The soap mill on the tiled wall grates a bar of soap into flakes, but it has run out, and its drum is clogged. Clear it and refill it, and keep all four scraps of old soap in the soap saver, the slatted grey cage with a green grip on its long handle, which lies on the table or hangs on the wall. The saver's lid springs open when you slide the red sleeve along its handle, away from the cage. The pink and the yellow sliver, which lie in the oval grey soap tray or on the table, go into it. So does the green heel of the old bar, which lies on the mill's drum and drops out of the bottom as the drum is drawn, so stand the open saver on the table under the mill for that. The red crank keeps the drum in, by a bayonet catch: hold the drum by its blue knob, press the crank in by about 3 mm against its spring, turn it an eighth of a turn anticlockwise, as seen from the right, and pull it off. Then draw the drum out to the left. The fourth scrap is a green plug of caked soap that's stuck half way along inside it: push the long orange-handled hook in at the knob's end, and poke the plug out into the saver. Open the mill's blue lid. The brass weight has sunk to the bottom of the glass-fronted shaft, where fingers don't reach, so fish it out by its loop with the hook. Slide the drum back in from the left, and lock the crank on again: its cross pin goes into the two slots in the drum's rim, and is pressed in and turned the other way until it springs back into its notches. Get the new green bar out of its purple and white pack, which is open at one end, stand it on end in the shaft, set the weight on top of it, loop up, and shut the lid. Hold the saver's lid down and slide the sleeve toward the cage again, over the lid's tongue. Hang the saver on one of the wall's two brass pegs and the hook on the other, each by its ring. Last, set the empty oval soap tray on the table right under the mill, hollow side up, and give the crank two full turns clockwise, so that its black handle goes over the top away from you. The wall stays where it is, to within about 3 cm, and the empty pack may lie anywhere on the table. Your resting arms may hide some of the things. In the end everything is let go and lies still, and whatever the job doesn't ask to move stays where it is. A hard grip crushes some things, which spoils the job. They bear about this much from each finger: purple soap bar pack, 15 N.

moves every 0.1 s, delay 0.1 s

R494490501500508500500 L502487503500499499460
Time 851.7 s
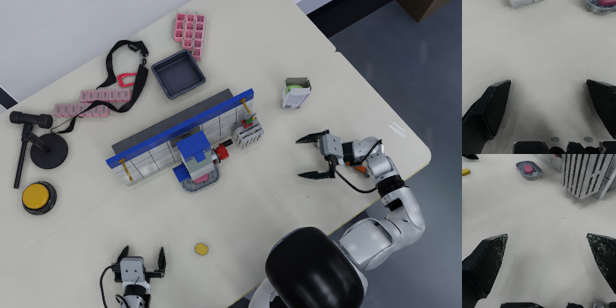C573 R542773336408538498499501600082e596746291 L447783283506547588600495495082e481750215

R487481502500515501500 L504475506500498499460
R476477503500526502500 L514474521499492496462
R469480505501534503500 L523481534499486493481
R467484503501538502500 L531489542498483491492
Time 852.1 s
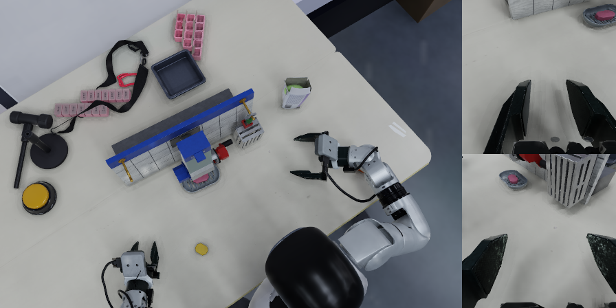C573 R537769338410538519522501598082e597747287 L449777287502548588600492502034e482751215

R467486502501538501500 L534493542497483491500
R468488500500538501500 L534496541495484491500
R469489500500537500500 L533496540495484491500
R470491500500538499500 L534497540494484491500
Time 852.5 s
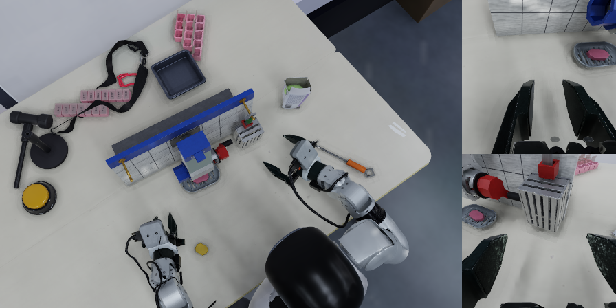C573 R523763340431534564569504572082e583757280 L461774305487551585594480527030e488758231

R471493499500537497500 L534498539494484491500
R482496497501523497500 L521499524495490496500
R492500496501509496500 L509501509496496500500
R499501497501501497500 L501501500498500503500
